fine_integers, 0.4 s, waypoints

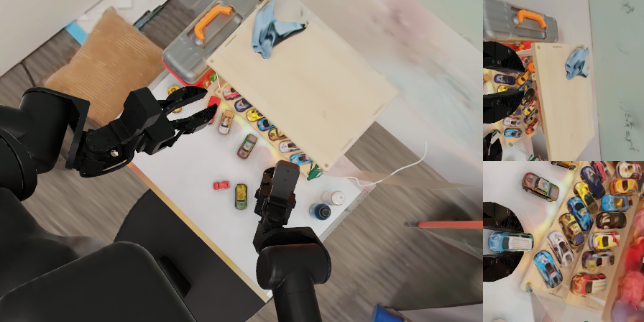R 314 15 20, 46 29 -84, 53 -85 0, 27. L 278 220 268, 83 -12 -55, -13 -99 2, 27. Camera 208 26 1097, 6 7 -100, 74 -67 -1
31390,1521,1994,-27626,-7857,-8171,2748,27779,21950,26759,26925,-1575,14512,2719

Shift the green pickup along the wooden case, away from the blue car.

31386,1521,2017,-27570,-7912,-8159,4248,27767,21953,26735,26927,-1584,14508,4350
